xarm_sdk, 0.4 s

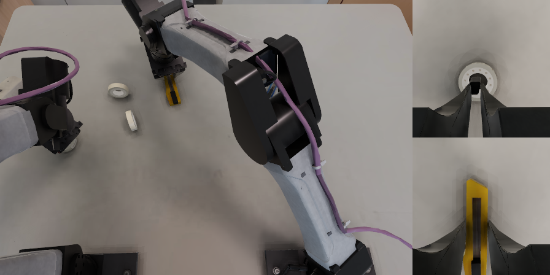R 462 83 21, 45 13 -88, 27 -96 0, 25. L 277 318 31, 30 55 -78, 85 -52 -5, 10. Camera 44 -1 580, 39 -2 -92, -2 -100 1
right.set_servo_cartesian([462.4, 83.3, 21.0, 179.9, -28.1, 15.9])
right.set_gripper_position(247)
left.set_servo_cartesian([277.3, 317.6, 31.1, -176.5, -38.6, 56.2])
left.set_gripper_position(100)

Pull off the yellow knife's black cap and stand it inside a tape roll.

right.set_gripper_position(455)
left.set_servo_cartesian([279.1, 316.9, 32.0, -176.5, -38.6, 56.2])
left.set_gripper_position(282)
